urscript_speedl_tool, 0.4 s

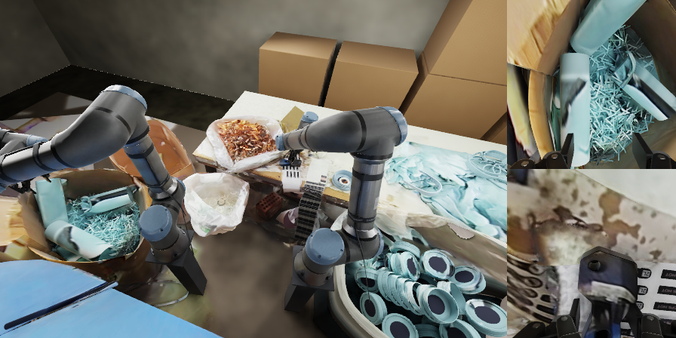R 215 934 890, -18 98 -1, 3 0 -100, 50. L -891 751 577, -16 98 8, 40 -1 92, 62. Camera 952, 0 74 67, 100 0 0

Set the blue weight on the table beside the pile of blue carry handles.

speedl(in_tool([0.011, 0.020, -0.113, 0.00, 0.00, 0.00]), a=5) # right
rq_move(224) # right
speedl(in_tool([0.000, 0.000, 0.000, 0.00, 0.00, 0.00]), a=5) # left
rq_move(74) # left
